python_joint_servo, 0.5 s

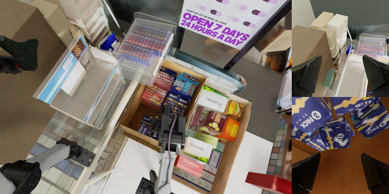R joints 18 149 72 -17 -1 52, 295 -107 114, -8 -1 -100, -57 -82 6, 87. L joints 17 71 126 -59 -3 0, 254 314 877, 94 33 -7, 33 -94 0, 87. Camera 159 -87 1228, 27 13 -95, 43 -90 0
right.servo_j([0.308, 2.603, 1.259, -0.303, -0.013, 0.911])
right.gripper.move(0.087)
left.servo_j([0.288, 1.242, 2.190, -1.025, -0.057, -0.006])
left.gripper.move(0.087)

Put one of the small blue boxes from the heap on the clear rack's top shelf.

right.servo_j([0.320, 2.672, 1.262, -0.190, -0.009, 0.928])
left.servo_j([0.285, 1.257, 2.214, -1.047, -0.062, -0.007])
